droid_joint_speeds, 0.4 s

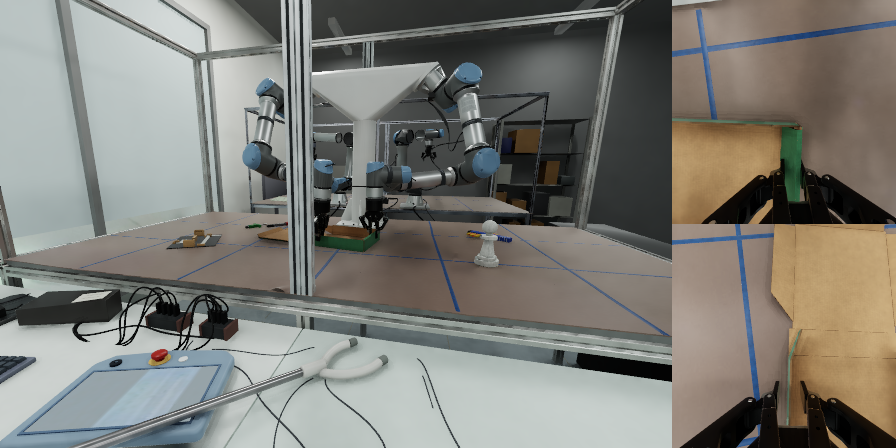R joints 39 -37 67 -90 117 156, 544 -98 43, -9 -9 -99, -99 15 7, 34. L joints -30 -128 -89 -95 -110 120, 424 120 35, 0 1 -100, 15 99 1, 24. Camera 1688 256 341, -95 -23 -20, -24 97 0

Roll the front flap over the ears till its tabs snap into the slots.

[0.03, 0.00, 0.13, -0.14, 0.01, -0.03, 0.61, 0.00, 0.00, 0.01, -0.02, 0.00, 0.00, 0.73]
